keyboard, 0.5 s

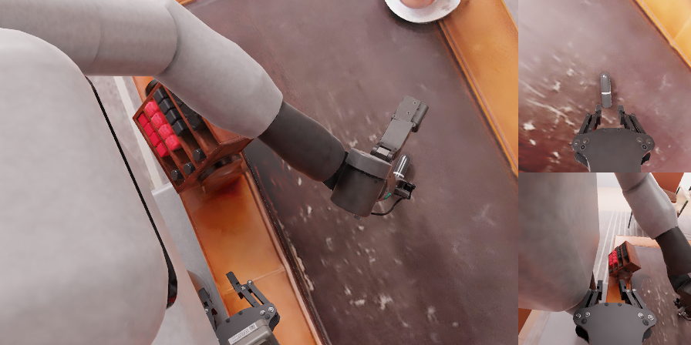R -46 753 14, -47 42 78, 86 0 52, 31. L 235 1069 208, 37 91 18, 84 -25 -49, 30. Camera 1124, 0 98 20, 100 0 0

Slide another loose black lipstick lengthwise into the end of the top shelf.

L> d5 f1 w2 i1 q1 l1
